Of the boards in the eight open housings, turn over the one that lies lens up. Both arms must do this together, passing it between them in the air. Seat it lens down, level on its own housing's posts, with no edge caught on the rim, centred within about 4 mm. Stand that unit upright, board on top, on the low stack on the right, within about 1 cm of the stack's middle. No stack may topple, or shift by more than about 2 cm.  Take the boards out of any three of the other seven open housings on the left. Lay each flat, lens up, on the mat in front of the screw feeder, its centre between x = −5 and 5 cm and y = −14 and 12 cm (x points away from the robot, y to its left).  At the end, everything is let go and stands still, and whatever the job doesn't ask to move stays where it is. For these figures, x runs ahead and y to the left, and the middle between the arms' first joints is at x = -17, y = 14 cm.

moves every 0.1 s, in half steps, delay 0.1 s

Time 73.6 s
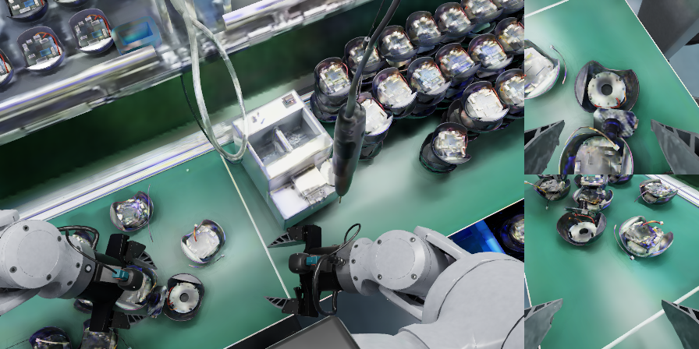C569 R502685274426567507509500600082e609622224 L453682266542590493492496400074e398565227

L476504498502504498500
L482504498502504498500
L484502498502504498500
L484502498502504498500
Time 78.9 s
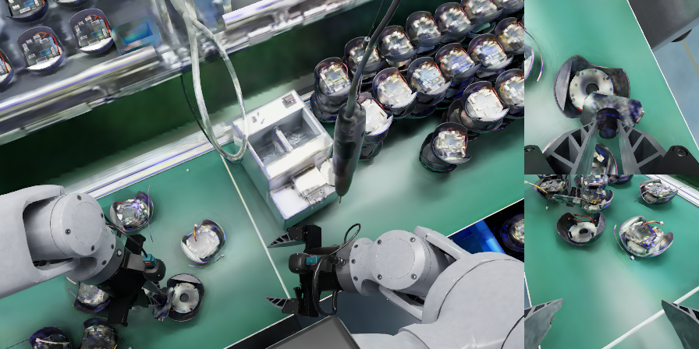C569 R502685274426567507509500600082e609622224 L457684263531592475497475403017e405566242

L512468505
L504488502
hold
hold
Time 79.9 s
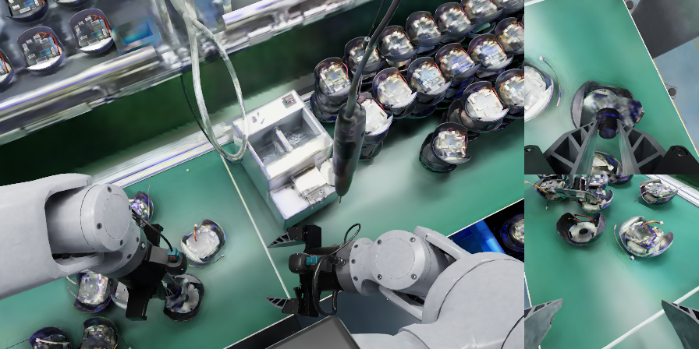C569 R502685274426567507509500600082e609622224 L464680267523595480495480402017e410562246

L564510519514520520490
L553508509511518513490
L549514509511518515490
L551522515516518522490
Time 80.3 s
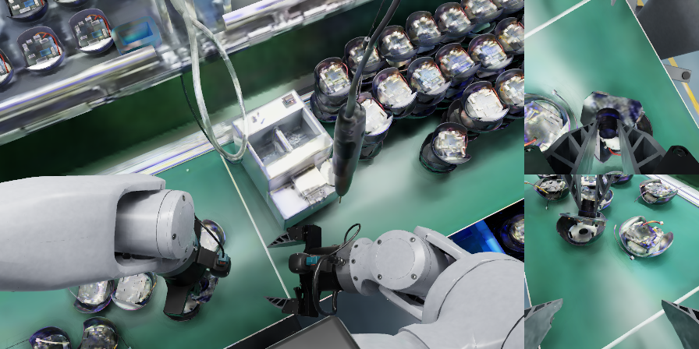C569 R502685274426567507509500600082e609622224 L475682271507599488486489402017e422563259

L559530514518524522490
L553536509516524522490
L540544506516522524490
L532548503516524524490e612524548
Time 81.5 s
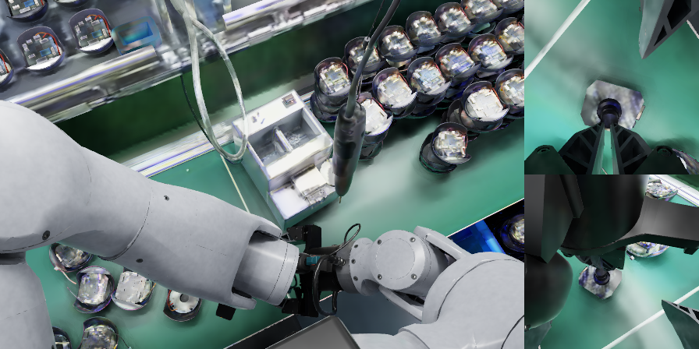C569 R502685274426567507509500600082e609622224 L486695274484599506467500406011e450570275

L500502500500500500519
hold
hold
hold
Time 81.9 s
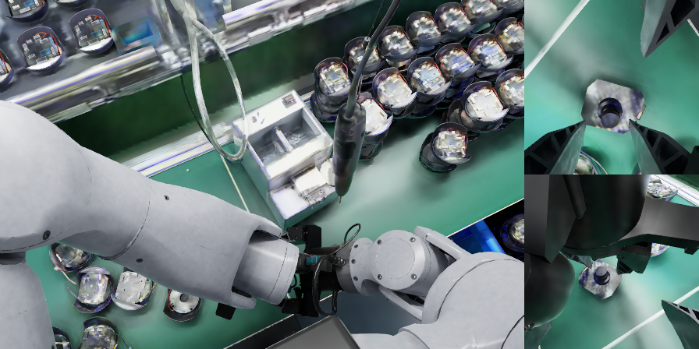C569 R502685274426567507509500600082e609622224 L486695274484598506467500406037e450569275

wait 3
L500480500
L500462500
L496458502500516498500
L488466501498530498500e516436480
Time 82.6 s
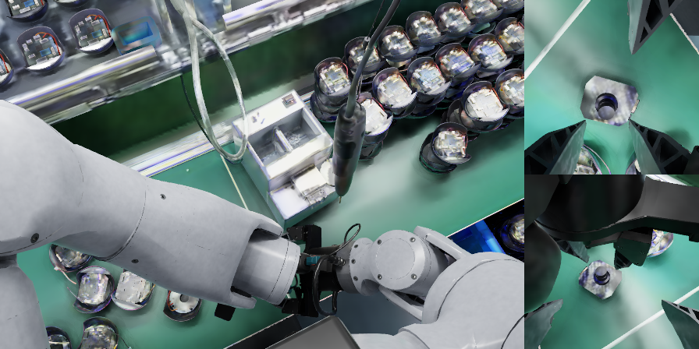C569 R502685274426567507509500600082e609622224 L486690273485599506462499407037e451564273

L480474500496536498508e516442480
L476480502498540500508
L476486498498538500509
L476488498496538500505
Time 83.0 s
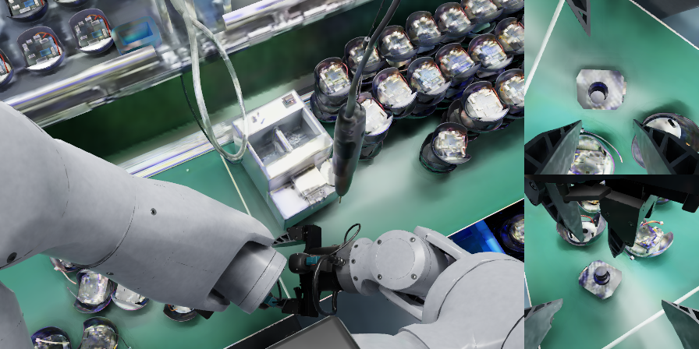C569 R502685274426567507509500600082e609622224 L484687273488599507441498419045e452556270

L474492497496538500507e489478485
L472494499496538500505e485482486
L473496493494536497507
L470496497496536498505
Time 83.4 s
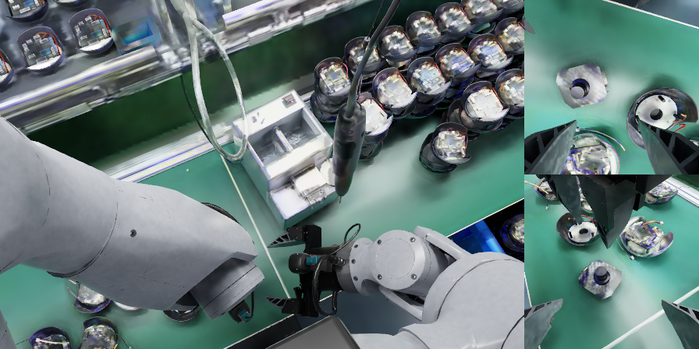C569 R502685274426567507509500600082e609622224 L479686272492599506420497440054e452551267

L470496497498538498507
L470498497496538498505
L470500495496536500507e487492491
L470502497496536500505e483494492
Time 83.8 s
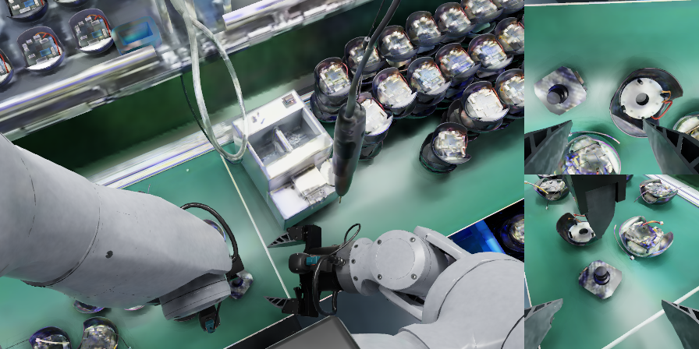C569 R502685274426567507509500600082e609622224 L473685272495600505405497469063e452547265

L475504493494536497507
L474504495496534498505
L482502498498520498500
L484502496498518500505
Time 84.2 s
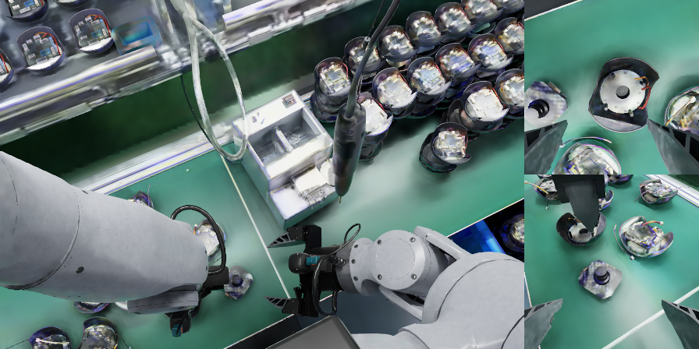C569 R502685274426567507509500600082e609622224 L469686270498600503400498491070e451546264

L486504497498524498500
L484504496498524498500e486502499
L490502497498512500500e482504498
L492502497498514500500
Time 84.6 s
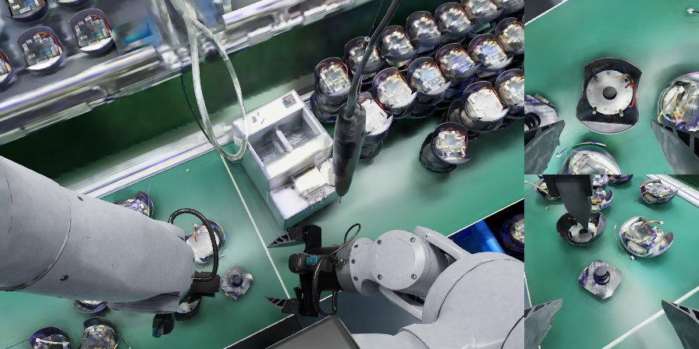C569 R502685274426567507509500600082e609622224 L466687270499600502400499505074e450546264

L492504497496522498500
L486506497496524498500
L490502501498514500500
L496500500
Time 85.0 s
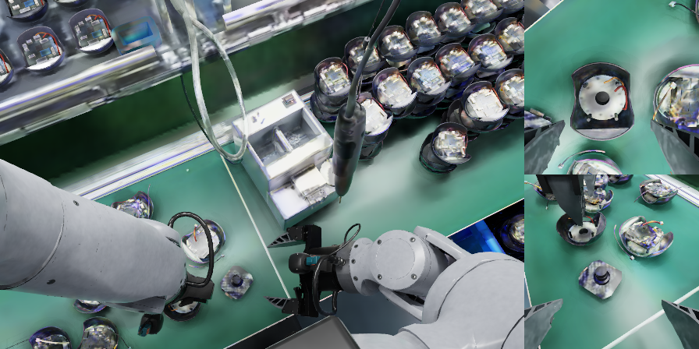C569 R502685274426567507509500600082e609622224 L465688269500600500402500519074e450546264

hold
hold
hold
R490508497500502500460
R482514494500504500460
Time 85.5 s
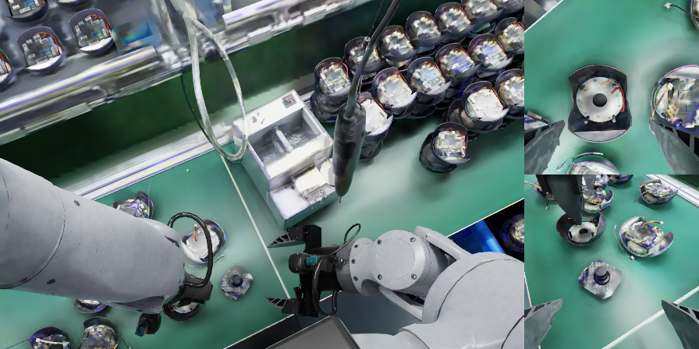C569 R502685274426567507509499600069e609623224 L464688269500600499402500520074e450546264

R477518492498504500467
R477518494498504500487
R477518494500504502500
R478518496500506502500
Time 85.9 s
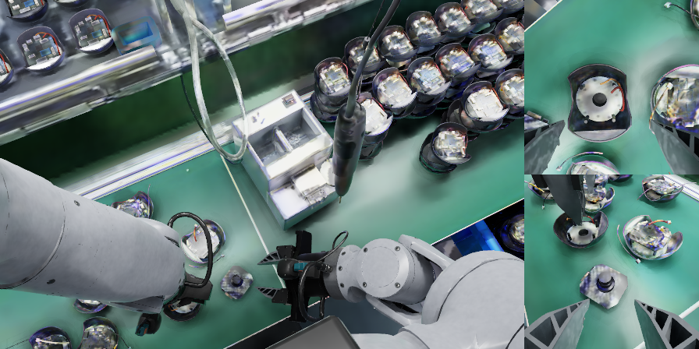C569 R498688273426567508511500599037e607626224 L464688269500600499402500520074e450546264

R478520496498506500500
R476520496498506500500
R474520495500506500500
R476518496500506500500
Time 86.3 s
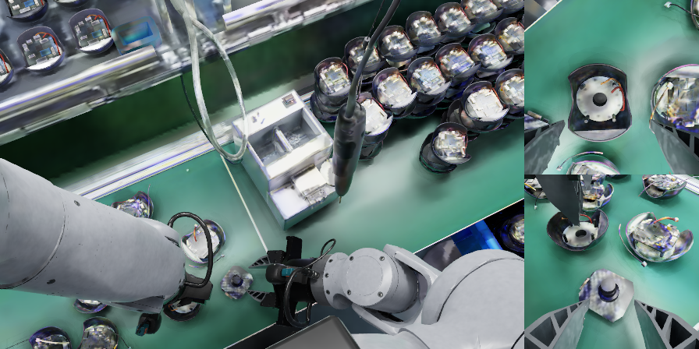C569 R493692272427567512515500599037e603630222 L464688269500600499402500520074e450546264

R478518500
R478520502
R479518504
R488510503500500500473
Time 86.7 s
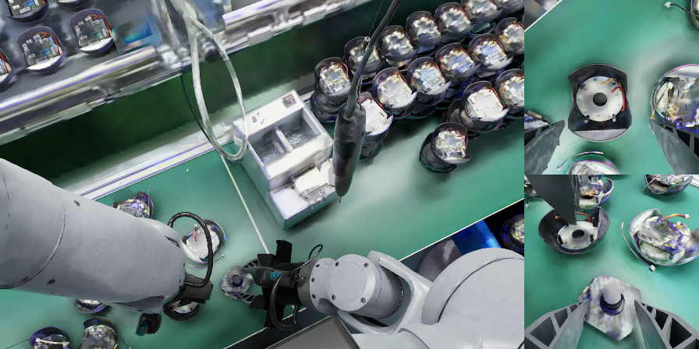C569 R489696272427567512517500599037e600633222 L464688269500600499402500520074e450546264

R496504504500500500473
R500502502500500500484
R500502500500500500490
R500502498500500500490
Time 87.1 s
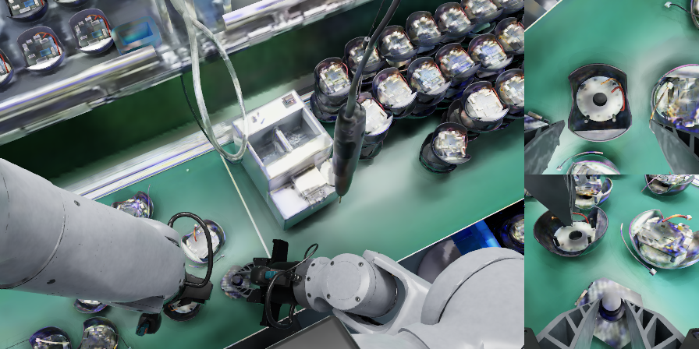C569 R488696272427567513517499599021e599635222 L464688269500600499402500520074e450546264

R500502498500500500490
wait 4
R502488500
R502476500
R512476501
R522484504
R530490503
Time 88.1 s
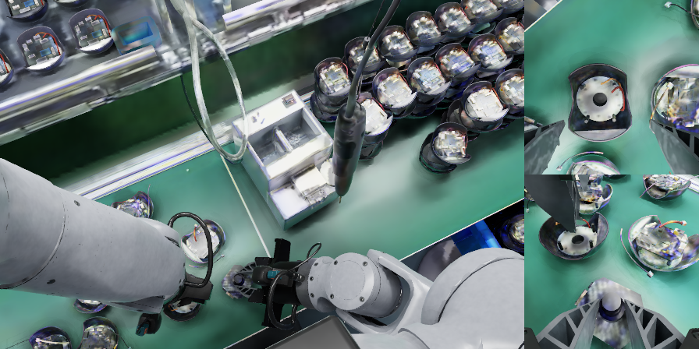C569 R490693272427567513517500599021e600633222 L464688269500600499402500520074e450546264

R530490505
R530490505
R530490505
R522492502
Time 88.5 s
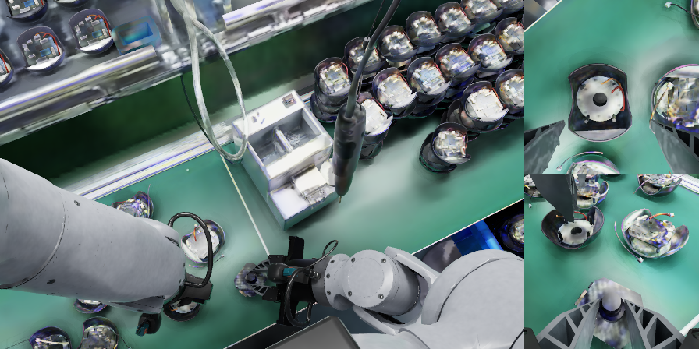C569 R496692273427567513517500599021e604628221 L464688269500600499402500520074e450546264

R522492502
R524488502
R530490503
R530490503
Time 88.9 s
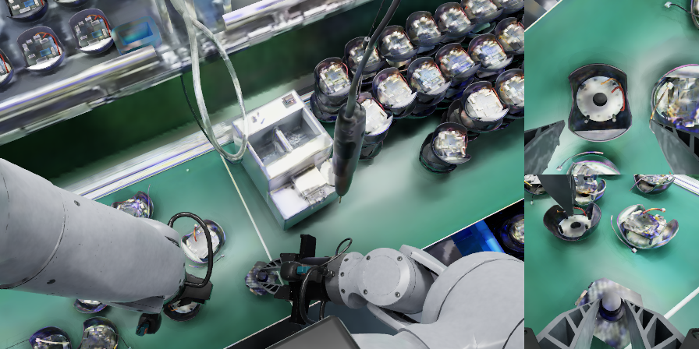C569 R501691273427567513517500599021e607623220 L464688269500600499402500520074e450546264

R528490503
R524490504
R522492502
R512494501
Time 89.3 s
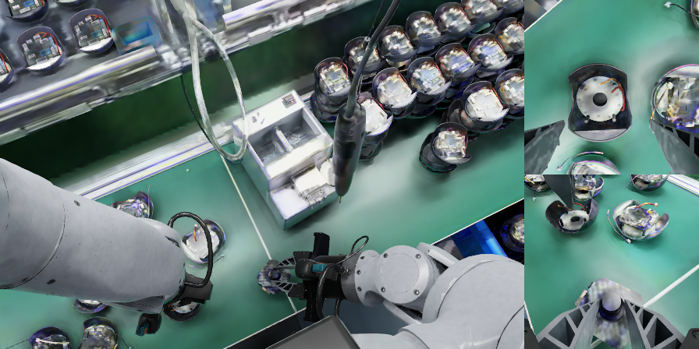C569 R506690274427567513517500599021e609619219 L464688269500600499402500520074e450546264

R512494501
R512490503
R516492504
R514492503
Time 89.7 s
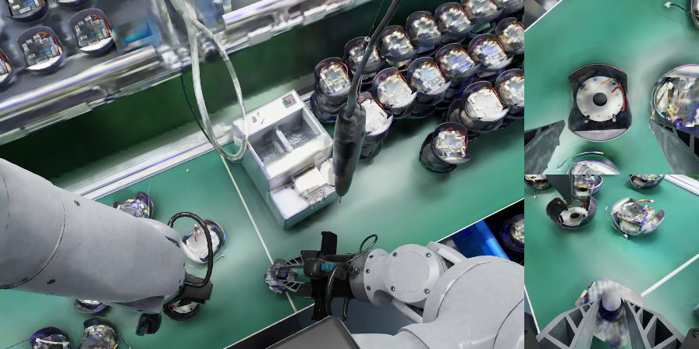C569 R509689274427567513517500599021e610617218 L464688269500600499402500520074e450546264

R512494503
R510492501
R508492501
R508492501
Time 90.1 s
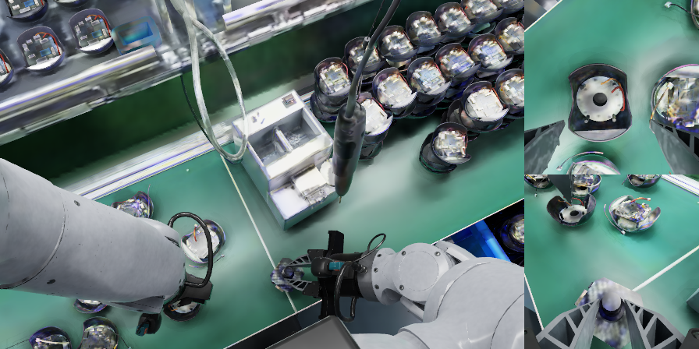C569 R511689274427567513517500599021e611614218 L464688269500600499402500520074e450546264

R508494503
R508494503
R508494503
R506494503
